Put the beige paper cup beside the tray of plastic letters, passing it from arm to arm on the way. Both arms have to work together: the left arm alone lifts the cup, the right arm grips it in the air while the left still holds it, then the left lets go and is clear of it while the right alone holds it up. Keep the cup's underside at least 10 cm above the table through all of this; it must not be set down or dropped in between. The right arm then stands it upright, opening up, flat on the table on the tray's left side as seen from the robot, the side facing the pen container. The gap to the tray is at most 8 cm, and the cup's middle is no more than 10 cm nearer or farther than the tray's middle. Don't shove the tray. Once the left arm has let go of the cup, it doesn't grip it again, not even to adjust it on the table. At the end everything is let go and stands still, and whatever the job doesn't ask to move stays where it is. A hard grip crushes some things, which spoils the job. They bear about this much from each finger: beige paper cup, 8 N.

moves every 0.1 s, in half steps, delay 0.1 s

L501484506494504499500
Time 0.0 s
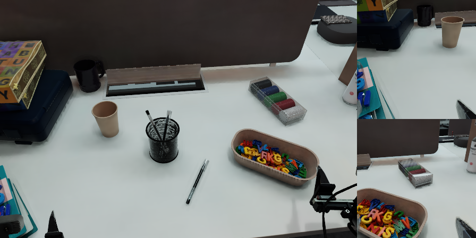C544 R584611334499506600600500501088 L428619311484517597599507515088

L502468512486508496500
L508440538481514495500
L515432559475518494500
L517444570476518496500
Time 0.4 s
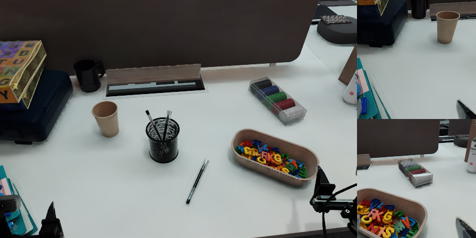C544 R584611334499506600600500501088 L429614316490530595599505509088

L516458567478516499500
L515472561478516499500
L516476563480514499500
L520478568480514499500
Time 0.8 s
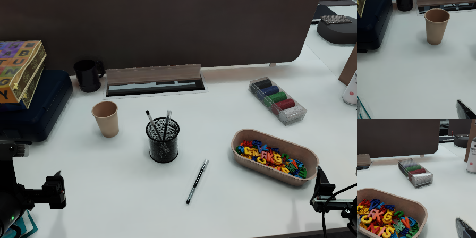C544 R584611334499506600600500501088 L432606331500547588600503498088

L518480568480514499500
L518484568482514499500
L520490568482512501500
L519490570482512501500
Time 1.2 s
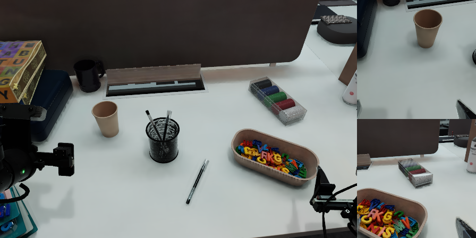C544 R584611334499506600600500501088 L435604345507558581600501490088

L517492570482512501500
L518496568482512501500
L520498566482512501500
L520502566482512501500
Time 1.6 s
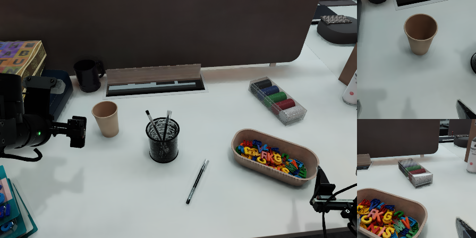C544 R584611334499506600600500501088 L438604360512568572599500484088

L520506566482512501500
L520508564481512503500
L519512558483510503500
L515516547486508502500
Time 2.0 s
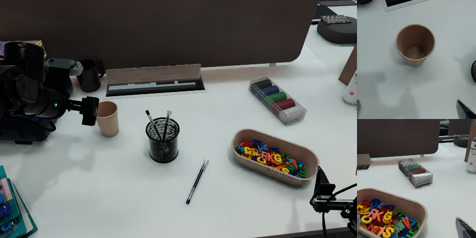C544 R584611334499506600600500501088 L441606374515576563597499478088

L510514536488506502500
L510510528491506503500
L509504522494506501500
L506502515496504501500
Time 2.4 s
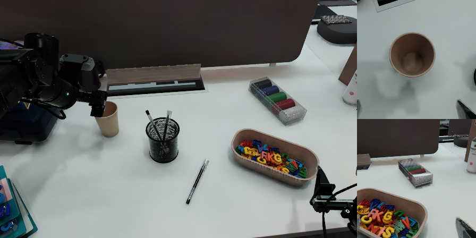C544 R584611334499506600600500501088 L443610381517580558597498475088

L505502509
L505502509498504502500
L504502511
L505504509498502502500
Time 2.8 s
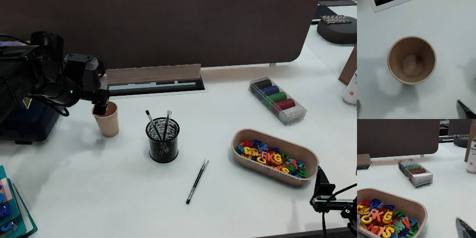C544 R584611334499506600600500501088 L443612383517581556596498474088

L505504509498502500500
L505502509498502500500
L503498505
L502494498
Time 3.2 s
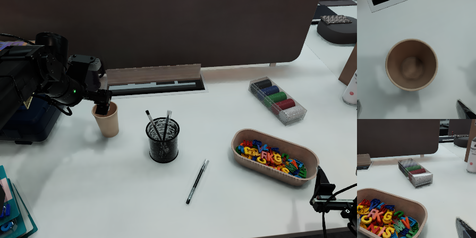C544 R584611334499506600600500501088 L444614385517582554596498473088

L502492498
L502492498
L502492498
L502492498
L502492498
L502494498
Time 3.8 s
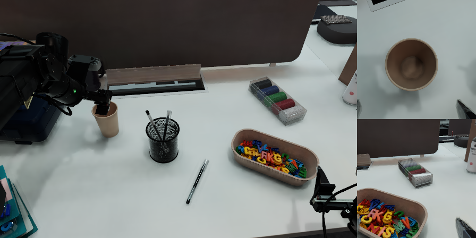C544 R584611334499506600600500501088 L444614385517582554596498473088

L502494498
L502494500
L502496500
hold
hold
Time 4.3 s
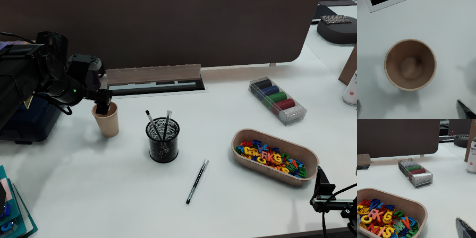C544 R584611334499506600600500501088 L444613385517582554596498473088

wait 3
L503514517
L507530533
L510546542
L507552535
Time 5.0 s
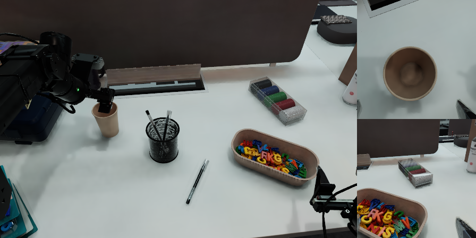C544 R584611334499506600600500501088 L445617389518582554596498472088

L505542531
L501526522
L499524518
L499522518
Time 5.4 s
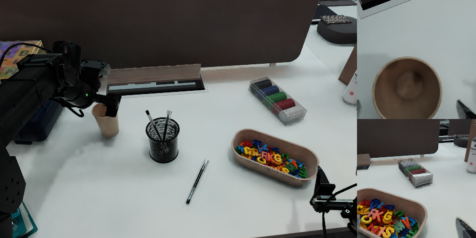C544 R584611334499506600600500501088 L447623393519582554596497471088

L499524516
L500522514
L498518514
L496516510
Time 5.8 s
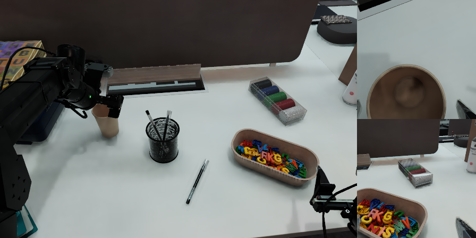C544 R584611334499506600600500501088 L447626395519582554596497471088

L496516510
L498518512
L498516510
L497510506498498502484
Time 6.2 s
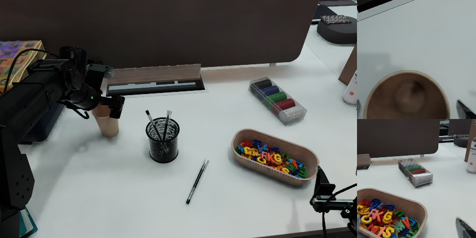C544 R584611334499506600600500501088 L448628397519582554596497471088

L495506503498498502484
L494510499498498502492
L494512499
L496512499
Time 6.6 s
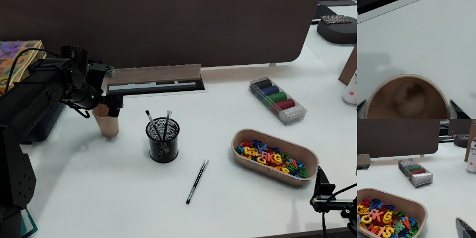C544 R584611334499506600600500501088 L448627397519581555596498471075

L494512499
L496510499
L498510498
L498508498
L496508497
L496508497
L498508498
L498508498
L498506498
L498506498
L498506498
L498506498
L498506498
L498504498
L500504498
L500504498
L500504498
L500504498
L498504498
L498504498
L500504498
R486494500498492500500 L501488496
R474488500498486500500 L501474496498504500500
R453478501498474500500 L504448486498510500500
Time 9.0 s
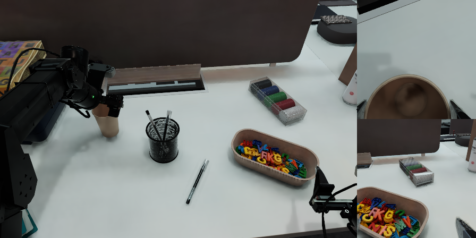C544 R582610334495507600600500505088 L448628397518583554596498472075

R443474503496468499500 L511420480502516498500
R451478502498474500500 L512414488507514497500
R451478502498474498500 L519408483511518494500
R445472503498470498500 L525404470511522494500
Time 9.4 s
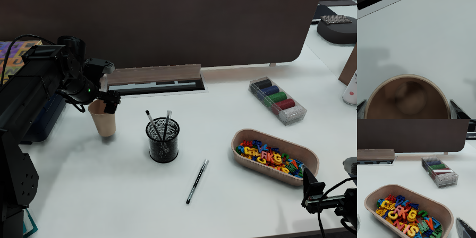C544 R574608334480511597598501520088 L448621394518585549594499467075

R451472502502474498500 L524412474511522494500
R449472504502474500500 L529412468511524494500
R442472505500470498500 L533414457511526494500
R449472504502474498500 L533418461511522494500
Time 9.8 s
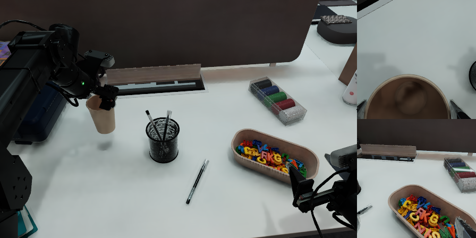C544 R563605336461515591592501539088 L450611386525586545590497456075

R447474504502474498500 L537424457511524494500
R442474505500470498500 L545432448509528493500
R449474504502474500500 L544434454511526492500
R447474504502472500500 L546434455513526492500
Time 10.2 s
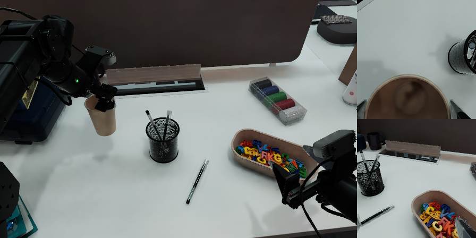C544 R553602337447517583584501554088 L455604377531585542584497445075

R440474507500470498500 L551438449511528492500
R448476506502472498500 L549442457511526492500
R447478504502472498500 L554446456511528492500
R440478507502470498500 L559450449509530493500
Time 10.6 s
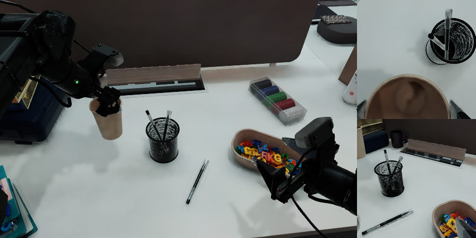C544 R543600338434520572574501567088 L462600369537585538576496435075

R449478504502474498500 L554450456509526491500
R449478504504472499500 L560450457511526492500
R440480507502468498500 L566454454509528491500
R449484504502472498500 L559456461509524491500
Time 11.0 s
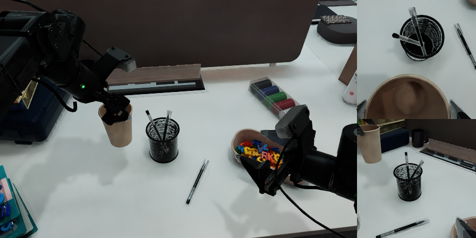C544 R532598340423523559561501579088 L471597360542585532566496425075

R449484504502472498500 L564458464510526489500
R441484505502470498500 L571460463510528489500
R449486502502474498500 L564462468510524489500
R455490503502476498500 L561462471508522489500
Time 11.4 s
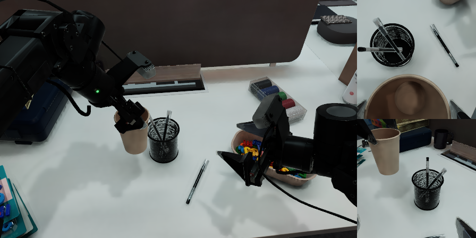C544 R524597342415524547549501587088 L480595354546585527556496417075

R459492504502476498500 L554464478508518489500
R462494500500478498500 L549464484508518489500
R470494497500480498500 L547468485508516489500
R478494497500486498500 L536468490507512491500
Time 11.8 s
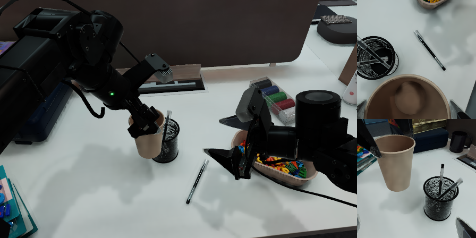C544 R517597343410526536537500593088 L488594351548584523548496413075

R482498497500488498500 L530468493507510491500
R480498497502488500500 L523470494507508491500
R482496497502488500500 L521472495507508491500
R482492499502488500500 L521472495507508491500
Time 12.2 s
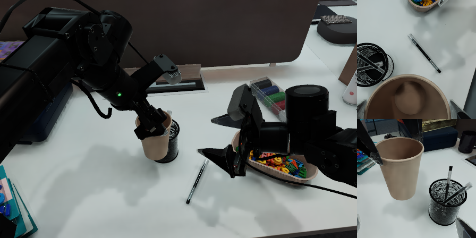C544 R513597344408527529531500595088 L491594350549584521545496411075

R482492499502488500500 L521470495507508491500
R482498497500488500500 L523470496508508489500
R486498496500490500500 L519470497508506489500
R493494495500494500500 L516470499508506489500
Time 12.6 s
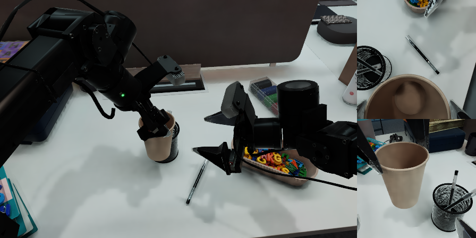C544 R510597344407527525526500596088 L492594349549585520544496410075

R497494493 L516470499508506489500
R497494493 L516470499508506489500
R497494495 L514470498508506489500
R497494495 L514470498508506489500
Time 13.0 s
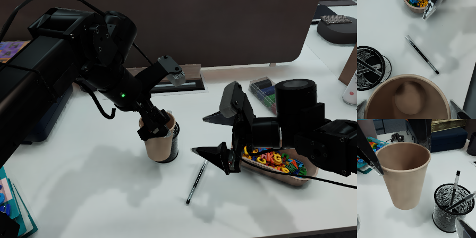C544 R510597344407528524525500597088 L493594349550584520543495410075

R499494496 L511472498507504493500
R501496496 L506480499505502495500
L504488499
L502496500
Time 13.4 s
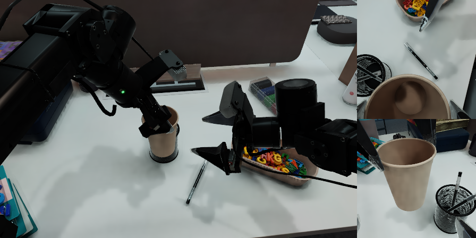C544 R510597344407528523524500597088 L494591349554582521542496409075

hold
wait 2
R477514502
R457528505
R443528515
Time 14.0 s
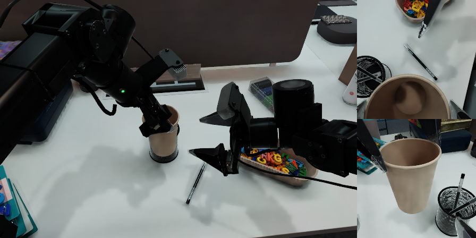C544 R507598343406527522523500597088 L495591349554582521542496409075

R444516521
R450506522
R467504517
R475504514
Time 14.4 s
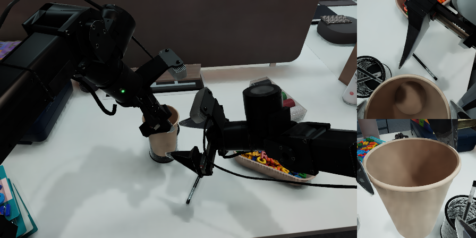C544 R496602345406528522522500597088 L495591349554581522542497409075

R475504514
R476504512
R480504511
R484502510
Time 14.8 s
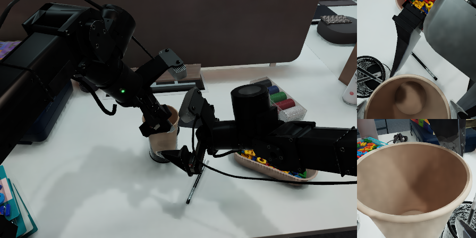C544 R492603347407528522523500597088 L495591349554581522542497409075

R486500510
R486500510
R486502510
R489504508
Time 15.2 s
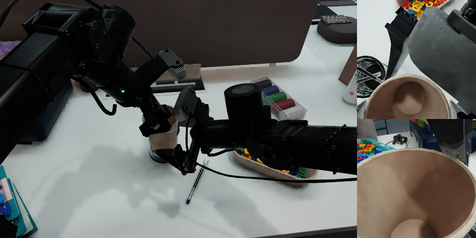C544 R490603347407528522523500597088 L495591349554581522542497409075

R493502507500502500471
R497500508502502500471
R499500506500502500484
hold
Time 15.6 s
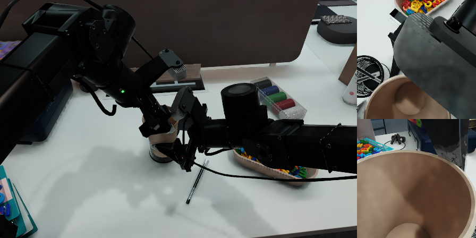C544 R489603348407528523524499597061 L495591349554582521541496409075

hold
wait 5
L500500500502500500513
L500500500502500500513
L498500498500500502508
